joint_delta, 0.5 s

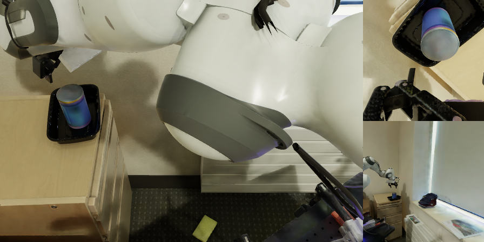R joints 51 52 -40 -81 44 138 -23, 752 290 205, 31 12 -95, -35 94 1, 88. Camera 48 376 741, 56 -35 -75, -53 -85 0

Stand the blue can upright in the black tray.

R511483498468496503485499
